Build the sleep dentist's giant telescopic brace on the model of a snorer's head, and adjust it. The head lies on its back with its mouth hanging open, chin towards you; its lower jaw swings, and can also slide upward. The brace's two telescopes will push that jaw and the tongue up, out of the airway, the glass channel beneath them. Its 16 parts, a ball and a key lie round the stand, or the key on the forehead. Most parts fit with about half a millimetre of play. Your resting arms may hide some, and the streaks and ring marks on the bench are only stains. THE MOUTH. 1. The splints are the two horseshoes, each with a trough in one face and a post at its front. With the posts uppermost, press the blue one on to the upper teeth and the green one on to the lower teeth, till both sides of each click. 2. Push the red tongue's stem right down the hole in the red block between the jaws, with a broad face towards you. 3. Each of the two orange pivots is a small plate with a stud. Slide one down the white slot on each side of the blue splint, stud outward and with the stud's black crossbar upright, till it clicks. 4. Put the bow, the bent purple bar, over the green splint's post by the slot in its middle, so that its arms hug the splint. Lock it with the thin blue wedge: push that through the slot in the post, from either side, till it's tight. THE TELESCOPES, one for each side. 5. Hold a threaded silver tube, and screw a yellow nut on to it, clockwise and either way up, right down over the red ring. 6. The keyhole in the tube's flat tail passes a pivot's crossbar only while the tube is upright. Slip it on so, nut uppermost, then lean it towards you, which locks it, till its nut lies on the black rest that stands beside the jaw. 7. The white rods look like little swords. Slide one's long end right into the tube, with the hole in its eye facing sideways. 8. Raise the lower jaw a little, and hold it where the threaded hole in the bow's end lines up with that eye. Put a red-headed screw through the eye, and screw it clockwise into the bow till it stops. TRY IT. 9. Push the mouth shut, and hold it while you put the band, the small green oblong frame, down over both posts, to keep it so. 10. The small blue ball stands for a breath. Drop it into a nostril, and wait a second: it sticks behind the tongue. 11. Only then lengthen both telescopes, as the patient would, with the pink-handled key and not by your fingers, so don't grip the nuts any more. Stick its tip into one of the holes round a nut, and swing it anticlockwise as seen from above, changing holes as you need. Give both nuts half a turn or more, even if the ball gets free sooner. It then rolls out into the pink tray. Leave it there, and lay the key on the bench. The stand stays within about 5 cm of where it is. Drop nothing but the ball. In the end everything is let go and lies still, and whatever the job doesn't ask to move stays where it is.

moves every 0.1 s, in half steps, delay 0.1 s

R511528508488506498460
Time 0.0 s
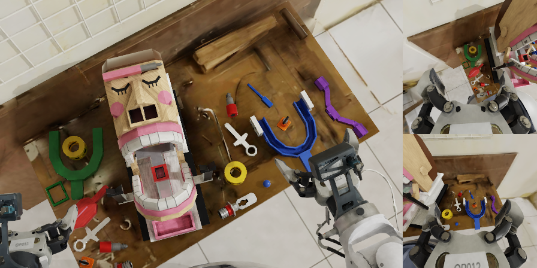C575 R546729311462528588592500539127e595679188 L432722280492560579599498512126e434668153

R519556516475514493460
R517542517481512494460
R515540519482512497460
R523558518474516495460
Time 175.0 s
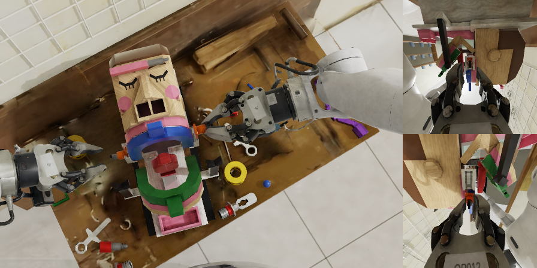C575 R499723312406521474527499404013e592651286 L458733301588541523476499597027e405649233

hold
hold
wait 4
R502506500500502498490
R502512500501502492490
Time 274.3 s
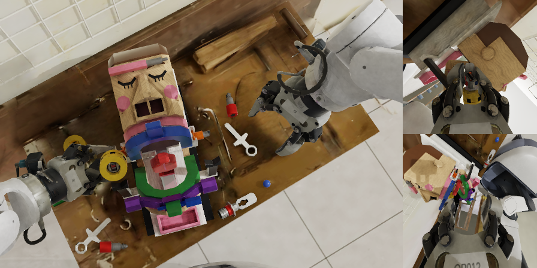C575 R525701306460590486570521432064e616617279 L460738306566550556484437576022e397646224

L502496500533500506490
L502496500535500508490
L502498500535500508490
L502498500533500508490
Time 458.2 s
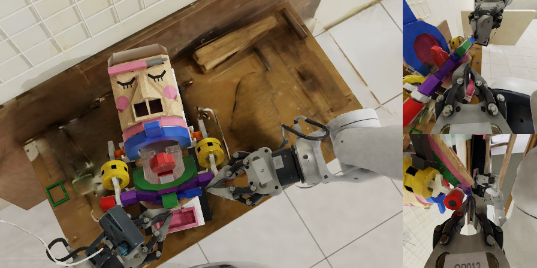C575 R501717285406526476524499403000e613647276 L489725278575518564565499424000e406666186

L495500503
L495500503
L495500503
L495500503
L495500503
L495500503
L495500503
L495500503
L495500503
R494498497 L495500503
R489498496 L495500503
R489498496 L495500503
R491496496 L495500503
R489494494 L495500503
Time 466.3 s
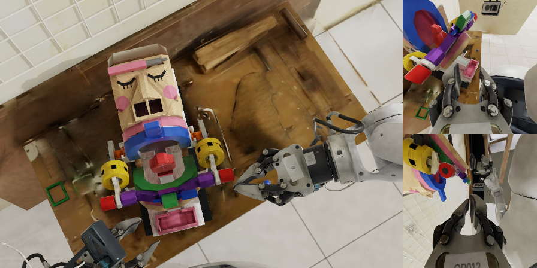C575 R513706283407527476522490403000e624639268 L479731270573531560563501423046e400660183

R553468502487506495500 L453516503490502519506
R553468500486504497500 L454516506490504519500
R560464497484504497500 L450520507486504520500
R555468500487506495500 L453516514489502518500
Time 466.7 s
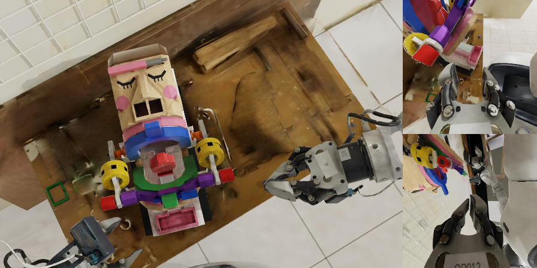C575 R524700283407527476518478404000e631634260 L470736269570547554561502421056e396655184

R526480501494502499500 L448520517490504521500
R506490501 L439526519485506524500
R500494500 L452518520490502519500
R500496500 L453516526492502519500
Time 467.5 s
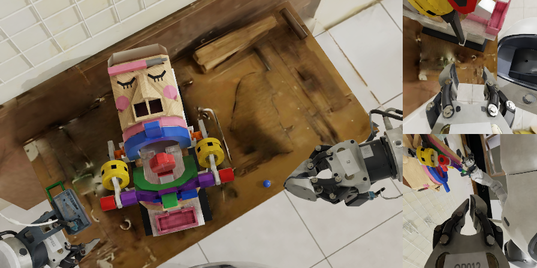C575 R530697283407527477516474405000e634632254 L450747274555574539555503417056e394653191

L457524533489504516500
L459524535491504517500
L453534534488504522500
L459526535490502519500
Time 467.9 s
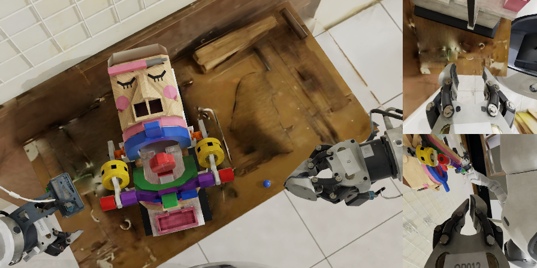C575 R530697283407527477516474405000e634632254 L441753279545584530552503414056e395655198

L461528537489502516500
L459534535489504518500
L463530538490504519500
L479516525494502511500
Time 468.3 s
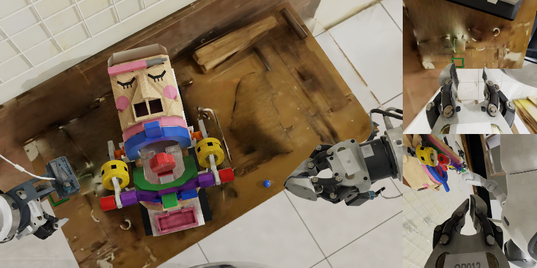C575 R530697283407527477516474405000e634632254 L431761286533592520549502413056e399658208

L484512521495502507500
L483516517494502509500
L482516521496500509500
L489512516497500508500
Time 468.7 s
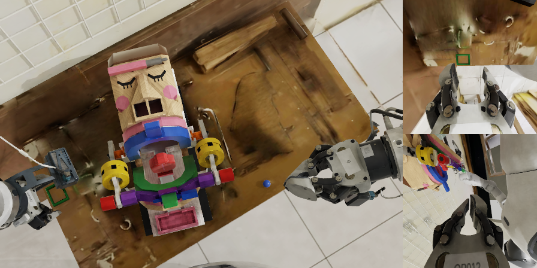C575 R530697283407527477516474405000e634632254 L428764288528594517548501412056e402659213

L489510514497502506500
L494508513497502504500e507492528
L494506513497500504500e505490527
L492506513497502506500
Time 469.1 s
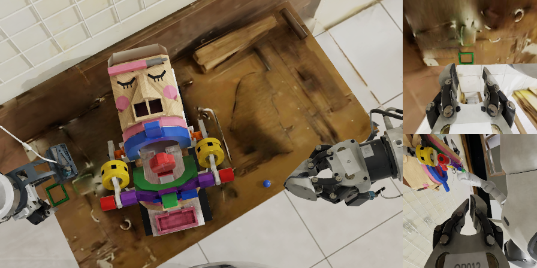C575 R530697283407527477516474405000e634632254 L425766290524596514547501412056e404659218

L494506513
L494506509499500504500
L499502506
L503500507
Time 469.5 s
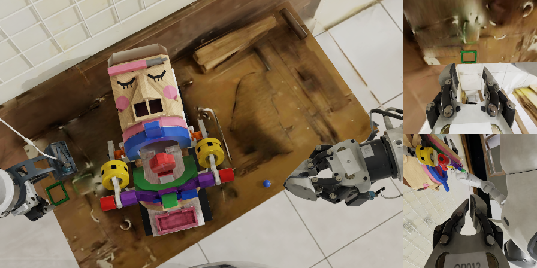C575 R530697283407527477516474405000e634632254 L424768291522597512547501412056e405659220

L503498507
L503498505
L503498505
L503498505
L503498505
L503498505
L503498505
L503498505
hold
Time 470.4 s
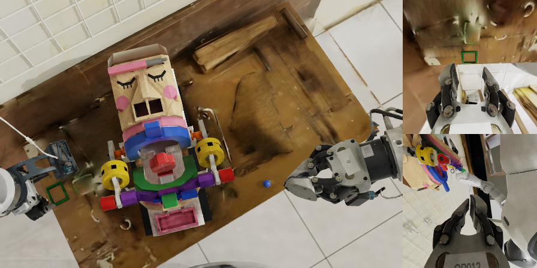C575 R530697283407527477516474405000e634632254 L424767292522597513547501412056e406659221

hold
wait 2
L504518503
L505532505
L506534501
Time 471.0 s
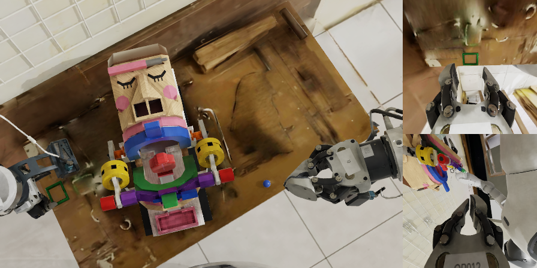C575 R530697283407527477516474405000e634632254 L426770293522597513547501412056e408660222

L502524500
L502520500
L502518500
L500516500
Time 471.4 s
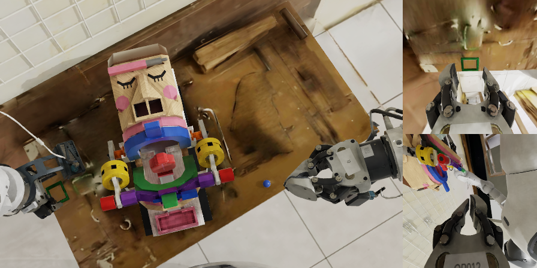C575 R530697283407527477516474405000e634632254 L426774293522597513547501412056e411662225

L500514500e511496518
L500514502500502500500e511496518
L498514500
L498514498
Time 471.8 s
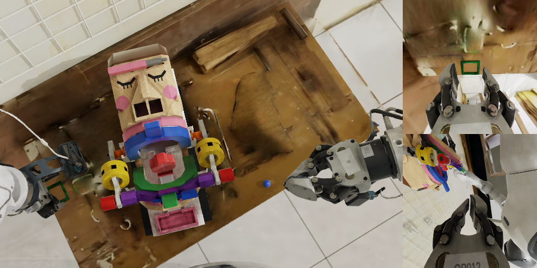C575 R530697283407527476516474405000e634632254 L427777294523596513546501411056e414662228

L498508498
hold
hold
hold
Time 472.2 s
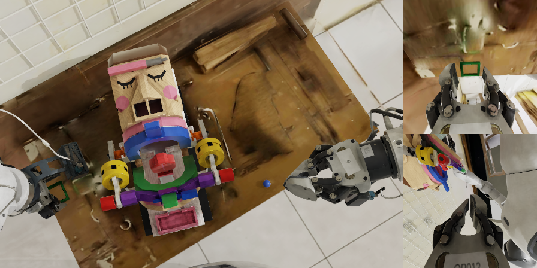C575 R530697283407527476516474405000e634632254 L427778294522597513546501411056e415663229

hold
L500500500500500500473
L500500500500500500473
L500500500500500500482
L500500500500500500486
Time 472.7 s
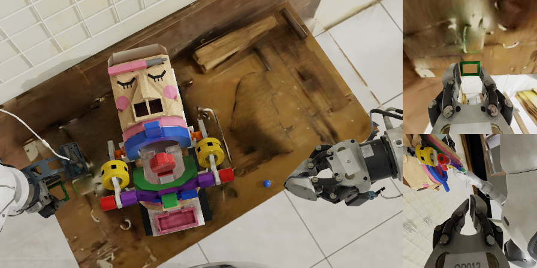C575 R530697283407527476516474405000e634632255 L427778294522597513546501411043e414662228

L500500500500500500487
L500500500500500500487
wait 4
R486512497512502500500 L494470497
R475524493524502502500 L489442494
R477520490520502502500 L489446496
R479520490516502501500 L505446497
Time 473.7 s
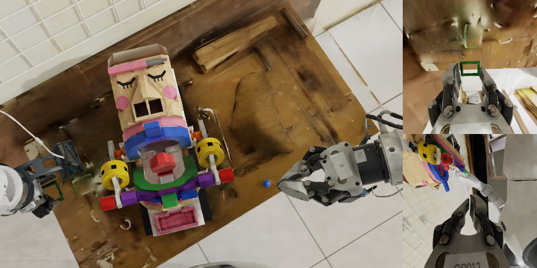C575 R527699283406529480516485402000e634632255 L425772293522597513546501411043e409660225

R477524492522502502500 L515436495500504498490
R476524489522500502500 L513432498
R476524487520502502500 L518432501500504498490
R476524489520502502500 L524430502500506500490e469466492
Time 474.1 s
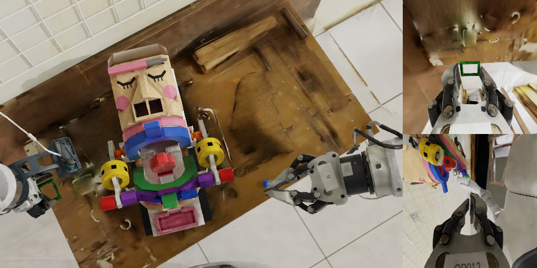C575 R522704282406530486514500401000e633634257 L427760292523597512544500410043e402655220

R476524487520500502500 L530426505502508500490e470464495
R485514493512500502500 L514456503502506500490
R485516493512502502500 L518458501502504500490
R481522494520502502500 L523446498500504500490
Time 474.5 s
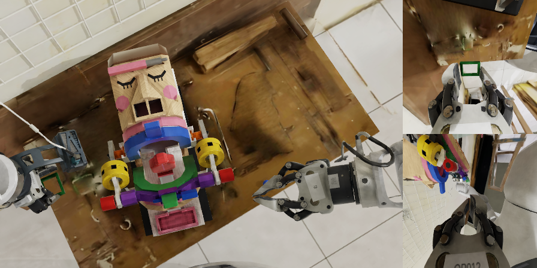C575 R518707281405530491514513402000e631636259 L432749292523597511541501409043e397650219

R476524487522502502500 L533428506502506498490
R485514491512502500500 L519454508
R486516489510500500500 L521456508502504500490
R481522494518502501500 L528446505500504502490e492476513
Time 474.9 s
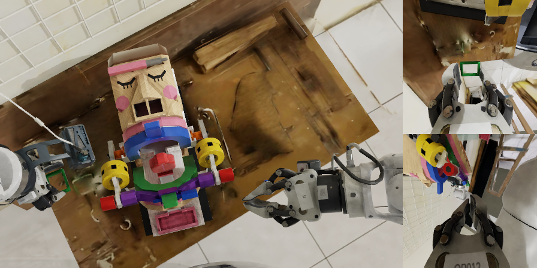C575 R514711280405530496512527404000e629638261 L437738292523597510538500407043e395646219

R477526490522502502500 L538432513502506500490e491470517
R487518492512502500500 L521458508
R487518494512502500500 L521462506500504500490
R482522497520502502500 L530452503498504500490
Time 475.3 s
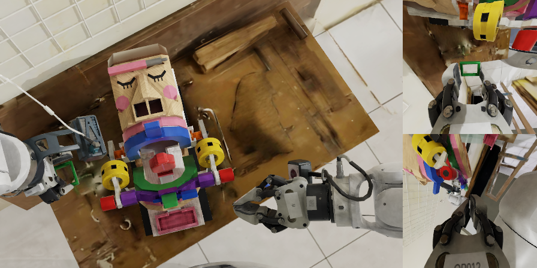C575 R511714279404529500511537408000e627641263 L443729294524597510535501406043e394643221

R477526490522502502500 L543436512502506500490
R487518494512502500500 L528458511
R487518492512500500500 L530460512502504498490
R483522495520502500500e486528501 L537452511500504500490
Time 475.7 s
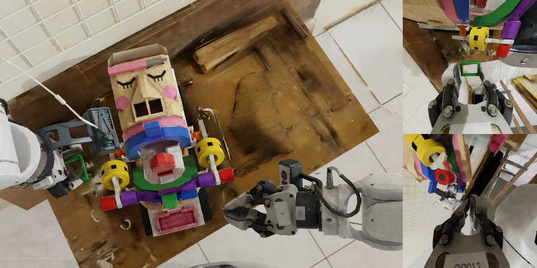C575 R507717278404528505510549413000e624645266 L449720295523597509532501405043e394641224

R477526490520502502500e481534503 L552438518502506498490
R485516495512502502500 L534460514
R486516497512502500500 L532464512
R482520499520504502500 L541456512500502500490
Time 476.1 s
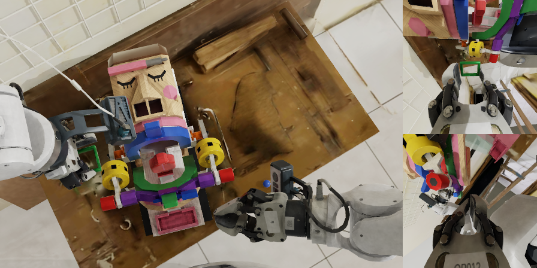C575 R504721277404527509509559420000e621649267 L456711297524597508530501405043e396639228

R477524492522502502500 L556442518502506500490
R487518492512500500500 L534462514e510474532
R487518494512502500500 L534466514500504500490e510468532
R482520497520504502500 L540462514
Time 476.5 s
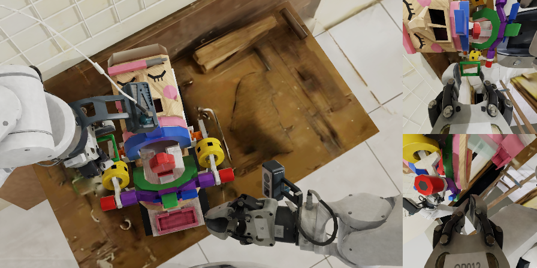C575 R500724276404524514507571429000e616654268 L465702299524597507527500404043e399636235

R477526490522502502500 L556452518502504500490
R487518492512500500500 L535470510
R487516495510500500500 L530472512500502500490e513466527
R482514499514502501500 L534470512500502500490e518458534
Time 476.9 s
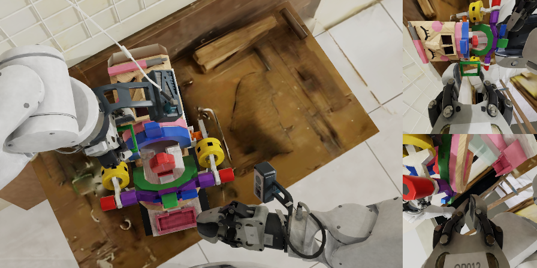C575 R496727275404521517506578437000e613658269 L473696302524597507526501403043e402632241

R480514496514502503500 L538468517
R487512495510502502500e487524492 L528478511
R490512498508502501500e492520488 L523482506500502500490
R492508501506502501500 L515488505e509466516
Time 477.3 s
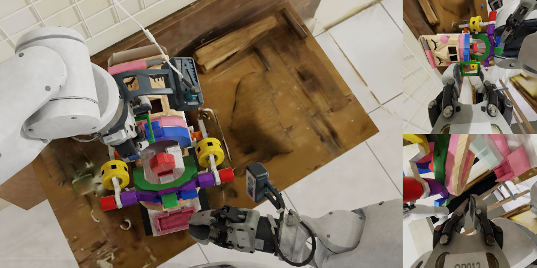C575 R493730275404519519505583445000e609661269 L479691304524597507524501403043e406627246

R491502506 L511498504e508466514
R490498510 L503508505
R488496512 L506512501
R488498512 L506512501
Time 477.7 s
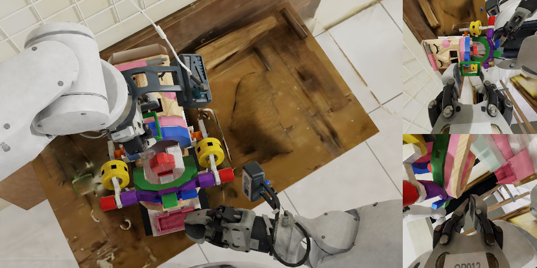C575 R491730275404518520505584446000e608663269 L482690305524597507523502403043e407623248

R488498510 L506512501
R490498510 L506514499e507486507
R492500509502500500500e499506494 L506510499e507482507
R497500506e501506492 L498504500
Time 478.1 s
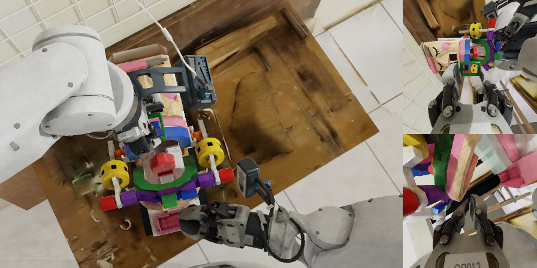C575 R489729277404518520504584447000e607663269 L483693305525597507523501403043e408622249

hold
hold
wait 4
R495480513
R493456525
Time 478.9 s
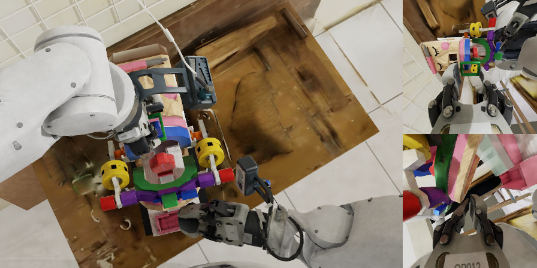C575 R489729278404518520505584447000e608663269 L483693305524597507523501403043e408621250

R491438537
R488434541
R488434545
R487436548
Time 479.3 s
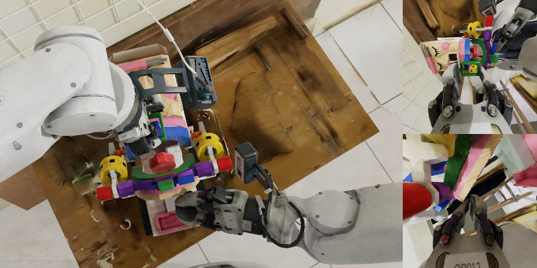C575 R488720282404519519506584446000e610659270 L483693305524597507523501403043e408621250

R486442554
R485444558e508486503
R490464541e506496499
R496482520
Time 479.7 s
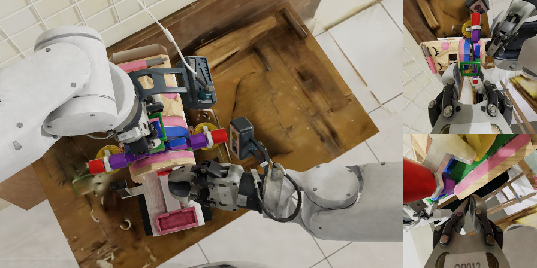C575 R485711291404519519506584447000e612655272 L483693305524597507523501403043e408621250

R499494506
R499494506
R499496506
R501496506
R501496506
R499496506
R499496506
R499496506
R501496506
R501496506
R499496506
R499496506 L502508500499500506490
R499496506 L502512500498500512490
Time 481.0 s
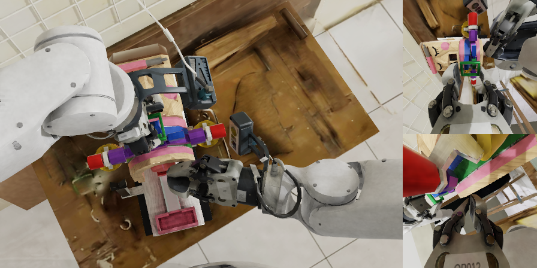C575 R485710292404518519505584447000e612655272 L483693305524597507524501403043e409621250

R501496506 L506512499498502512490
R501496506 L504512501499502506490
R499496506 L502514500e509488508
R499496506 L502516498e507488505
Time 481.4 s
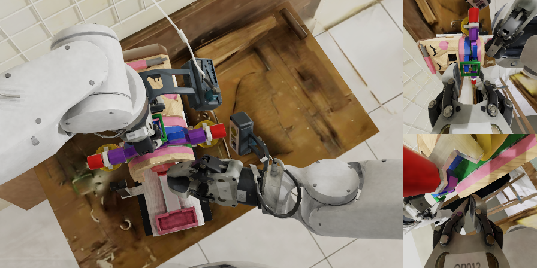C575 R485710292404518519505584447000e612655272 L483696305518598506524502403043e411621252

R499496506 L500508498
R501496506
R501496506
R499496506
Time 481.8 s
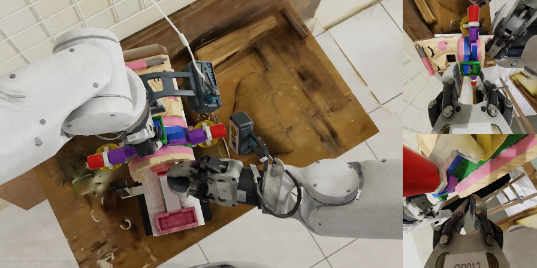C575 R485710292404518519505584447000e612655272 L483697305518598506523502403043e412619253

R499496506
R501496506
R501496506
R499496506
R499496506
R501496506
R501496506
R499496506
R499496506
R501496506 L500506500500500502490
R501496506 L500512500
R499496506 L500516500499500504490
R499496506 L498512500
R501496506 L500506500
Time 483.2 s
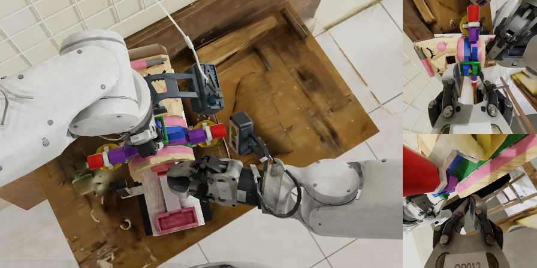C575 R485710292404518519505584447000e612655272 L483699305516599506523502403043e413620253

R501496506
R499496506
R499496506
R501496506
R501496506
R499496506
R499496506
R501496506
R501496506
R499496506
R499496506
R501496506
R501496506 L500500500500500500514
R499496506 L500500500500500500512
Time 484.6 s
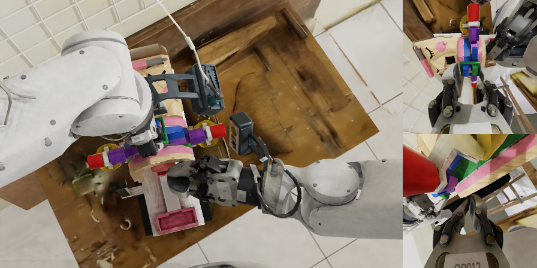C575 R485710292404518519505584447000e612655272 L483699305516599506523502403044e413620253

R499496506 L498500500500500500509
R501496506
R501496506
R499496506
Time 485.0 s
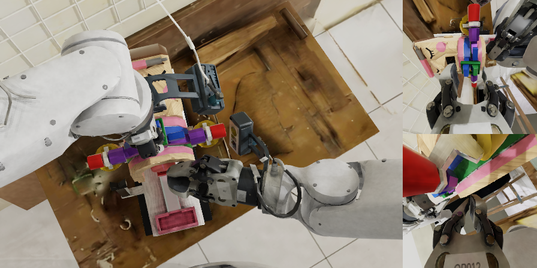C575 R485710292404518519505584447000e612655272 L483699305516599506523502403054e413620253

R499496506
R501496506 L496480499
R501496506 L492462499
R502496498 L494450501
R503496492 L496454501
R504498489 L496462501
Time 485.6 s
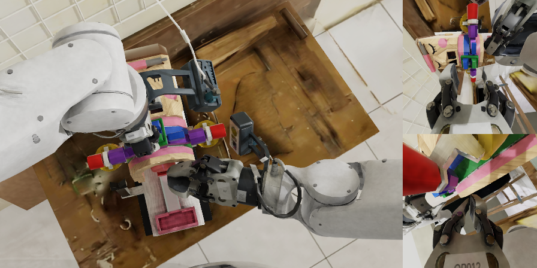C575 R485709292404518520505585447000e613655271 L482692304516599505523501403054e412616253

R510500488 L497478504e498470500
R515500486 L499490504e502472502
R517500487 L496498501
R515500486
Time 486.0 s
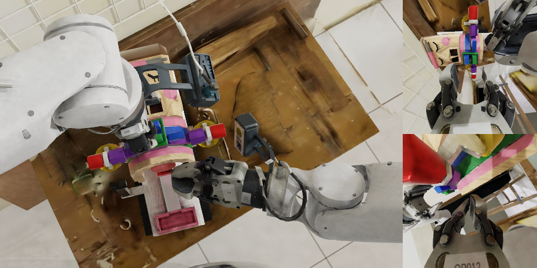C575 R487709291404518521504585447000e614654270 L481690305516599506523502403054e411613252

R515500486
R515500486
R513500486 Le504482503
R508500489 Le504482503
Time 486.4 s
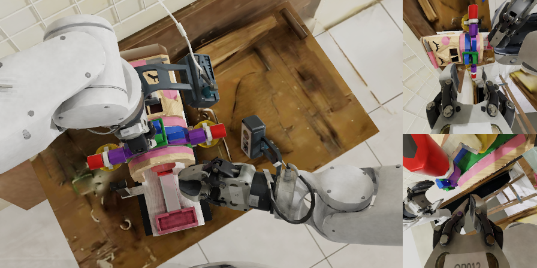C575 R490708290404518521504585447000e616653269 L482690305516599506523502403054e411612252

R502502490
R499502492
R499502492
R501502492
R501502492
R501500494
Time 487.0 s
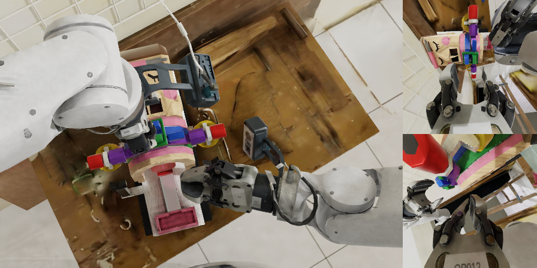C575 R491708289404518521504585447000e617653269 L481690305516599506523502403054e411610252

R501500494
R501502494
R501502496
R501502496
R501502496
R501502496
R501502496
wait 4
R512518502494504489529 L473504491503494496500
R523534506488510479529 L446510482503486494500
R525532507488508479522 L437514480501486496500
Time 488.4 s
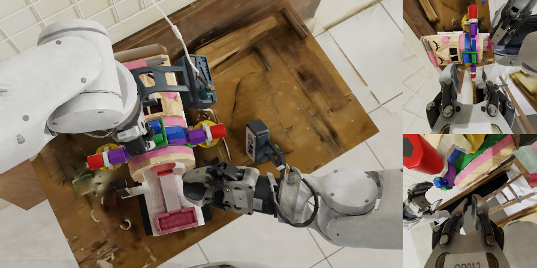C575 R492711289405523522507583445015e618652268 L479690304518598508526503403054e409610250

R524532504489508480505 L439516479501486494500
R527538507488510477500 L435516478501484492500
R524532502487508481500 L437516478501486494500
R524530504487508481500 L439514479501486494500
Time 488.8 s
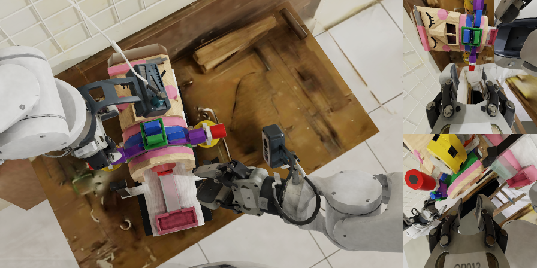C575 R498718290411539526515576437028e620650267 L467692300521597511536503407054e398612240

R527536507486508477500 L435514476501484492500
R523532506489506480500 L439514479501486494500e462520440
R523532506489508480500 L439516479501486494500e465520439
R528536505486510477500 L437514478502484490500
